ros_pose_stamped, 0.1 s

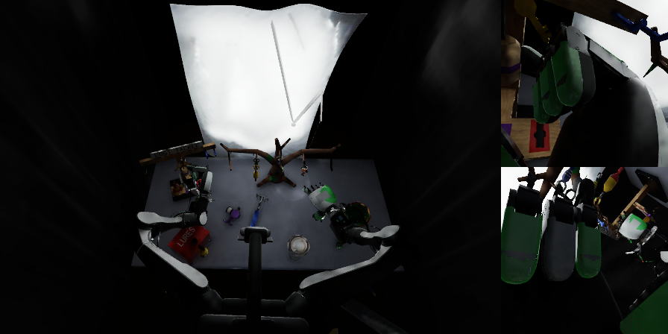R 416 -239 172, 17 62 -77, -81 -35 -46, 95, tips 33 134 68, 38 10 78, 23 75 5, 37 73 -8, 46 76 -27. L 537 327 201, 54 82 -19, 84 -54 8, 29, tips 21 -99 81, 22 -44 83, 17 -74 18, 35 -74 8, 51 -73 -3. Camera -157 2 1291, 56 2 -83, 4 -100 0
right_pose: {position: {x: 0.4159, y: -0.2390, z: 0.1717}, orientation: {x: -0.819, y: 0.463, z: 0.084, w: 0.329}}
right_gripper: {position: 0.0950}
right_thumb: {thumb_x: 0.0332, thumb_y: 0.1338, thumb_z: 0.0683}
right_index: {index_x: 0.0377, index_y: 0.0095, index_z: 0.0778}
right_middle: {middle_x: 0.0234, middle_y: 0.0749, middle_z: 0.0048}
right_ring: {ring_x: 0.0368, ring_y: 0.0733, ring_z: -0.0080}
right_little: {little_x: 0.0460, little_y: 0.0760, little_z: -0.0272}
left_pose: {position: {x: 0.5374, y: 0.3269, z: 0.2009}, orientation: {x: -0.665, y: -0.394, z: -0.571, w: 0.278}}
left_gripper: {position: 0.0286}
left_thumb: {thumb_x: 0.0214, thumb_y: -0.0988, thumb_z: 0.0814}
left_index: {index_x: 0.0221, index_y: -0.0442, index_z: 0.0832}
left_middle: {middle_x: 0.0174, middle_y: -0.0736, middle_z: 0.0177}
left_ring: {ring_x: 0.0351, ring_y: -0.0739, ring_z: 0.0075}
left_little: {little_x: 0.0508, little_y: -0.0732, little_z: -0.0031}

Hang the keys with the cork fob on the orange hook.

right_pose: {position: {x: 0.4147, y: -0.2371, z: 0.1706}, orientation: {x: -0.818, y: 0.463, z: 0.084, w: 0.329}}
left_pose: {position: {x: 0.5408, y: 0.3282, z: 0.1973}, orientation: {x: -0.665, y: -0.392, z: -0.572, w: 0.277}}
left_gripper: {position: 0.0000}
left_index: {index_x: 0.0221, index_y: -0.0434, index_z: 0.0834}
